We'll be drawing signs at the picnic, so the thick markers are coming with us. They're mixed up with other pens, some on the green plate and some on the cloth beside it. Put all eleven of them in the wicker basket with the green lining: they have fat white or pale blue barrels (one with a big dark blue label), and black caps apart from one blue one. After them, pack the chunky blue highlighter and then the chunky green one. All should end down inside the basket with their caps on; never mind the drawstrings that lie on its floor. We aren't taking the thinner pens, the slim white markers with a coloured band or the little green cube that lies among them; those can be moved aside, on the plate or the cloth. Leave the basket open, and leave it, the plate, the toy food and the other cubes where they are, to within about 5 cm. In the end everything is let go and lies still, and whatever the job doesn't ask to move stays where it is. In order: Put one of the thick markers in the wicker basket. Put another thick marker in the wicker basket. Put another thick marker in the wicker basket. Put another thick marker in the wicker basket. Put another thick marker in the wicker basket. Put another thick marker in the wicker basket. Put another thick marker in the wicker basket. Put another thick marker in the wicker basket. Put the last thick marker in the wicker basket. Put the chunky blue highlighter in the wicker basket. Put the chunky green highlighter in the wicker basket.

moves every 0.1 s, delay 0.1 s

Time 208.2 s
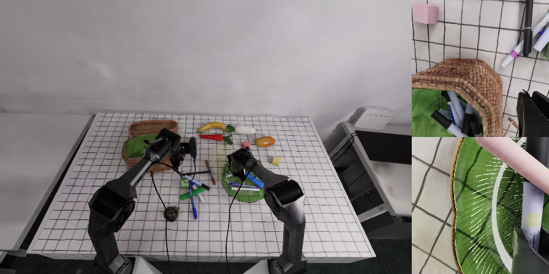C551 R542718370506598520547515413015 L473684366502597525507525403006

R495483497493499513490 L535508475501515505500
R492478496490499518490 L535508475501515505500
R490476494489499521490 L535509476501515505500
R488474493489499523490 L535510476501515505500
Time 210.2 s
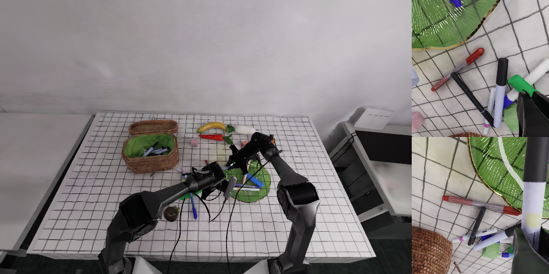C551 R531696364456590498537517409015 L507696341496597525457521412006

R497495499 L507510496
R499498499 L506511496
L506510497
L505508497
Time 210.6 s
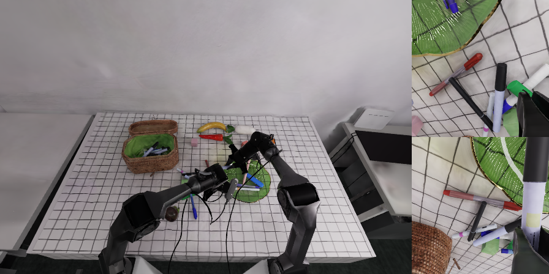C551 R530694364455589499538518409015 L508698340495597524456520412006

L503506498
L503504498
L503504499
L503504499
L502503499
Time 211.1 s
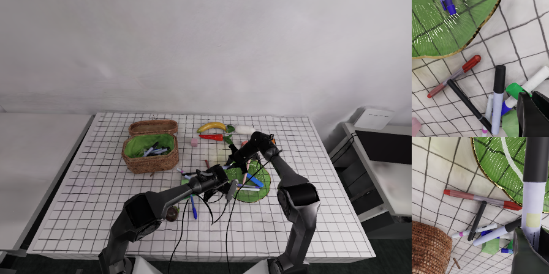C551 R530694364455589499538518409015 L509699340495597524456519412006

L502502499
hold
hold
hold
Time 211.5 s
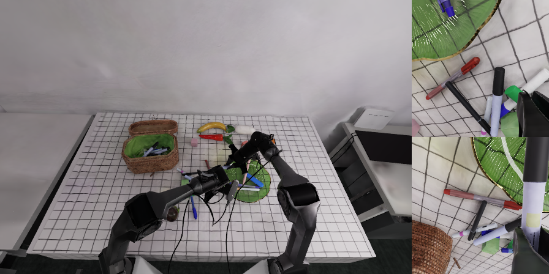C551 R529694364455589499538518409015 L509700340494597524457519412006

hold
R501497503502500500490 L499511503499500502500
R503494505503501500490 L497523505498500504500
R505490509505501500490 L495533507497499506500
R507488512506502500490 L493537509496499507500
R508487515507502500490 L493536510497499505500
